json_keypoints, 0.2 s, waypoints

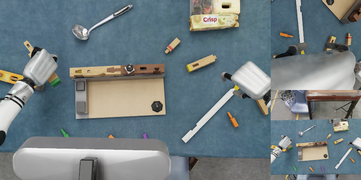R 384 -352 213, -2 28 -96, 72 67 18, 44, tips 3 94 124, -9 132 148, -17 78 93, -35 75 87, -51 83 81. L 470 283 182, 37 32 -87, 65 -76 0, 31, tips -1 89 121, 19 118 150, 18 81 75, 34 84 73, 51 87 68. Camera 226 -42 1136, 15 0 -99, 0 -100 0
{"right": {"points": [385.8, -386.5, 327.8, 360.5, -373.8, 206.9, 406.7, -331.1, 218.6], "thumb": [2.6, 94.2, 124.0], "index": [-9.1, 131.9, 148.3], "middle": [-17.3, 78.4, 93.0], "ring": [-34.6, 74.8, 87.4], "little": [-51.3, 83.2, 81.4]}, "left": {"points": [424.8, 245.5, 286.6, 486.2, 264.0, 182.0, 453.2, 303.0, 182.0], "thumb": [-1.3, 88.6, 121.4], "index": [19.2, 117.5, 149.9], "middle": [18.2, 80.5, 75.1], "ring": [33.8, 83.6, 73.5], "little": [50.9, 86.5, 68.3]}}

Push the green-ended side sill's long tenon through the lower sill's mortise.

{"right": {"points": [386.0, -386.5, 327.9, 361.4, -373.3, 207.2, 406.1, -331.9, 218.5], "thumb": [2.6, 94.4, 123.6], "index": [-9.1, 132.3, 148.4], "middle": [-17.4, 78.4, 93.1], "ring": [-34.5, 74.8, 87.3], "little": [-51.3, 83.2, 81.3]}, "left": {"points": [398.5, 230.3, 290.6, 454.5, 254.6, 186.8, 443.3, 271.2, 186.6], "thumb": [-1.1, 88.3, 122.1], "index": [19.2, 118.1, 150.1], "middle": [18.3, 80.4, 75.2], "ring": [33.8, 83.6, 73.4], "little": [50.8, 86.6, 68.2]}}
